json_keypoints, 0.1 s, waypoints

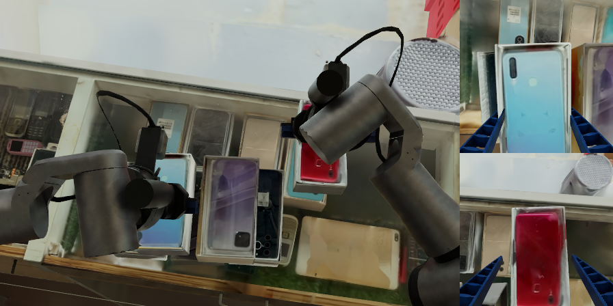R 545 -169 80, 35 -1 -94, 0 -100 1, 100. L 389 104 102, 31 -10 -94, 0 -99 11, 82. Camera 143 -24 958, 37 2 -93, 7 -100 0
{"right": {"points": [502.8, -168.0, 192.2, 544.5, -108.6, 79.3, 544.6, -229.0, 80.1]}, "left": {"points": [351.7, 116.7, 215.4, 389.1, 53.9, 107.5, 389.0, 155.0, 96.5]}}

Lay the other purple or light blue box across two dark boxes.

{"right": {"points": [504.8, -167.8, 171.7, 547.0, -108.0, 59.0, 546.7, -229.0, 59.6]}, "left": {"points": [351.5, 116.6, 208.6, 389.0, 62.2, 99.8, 389.0, 146.2, 90.7]}}
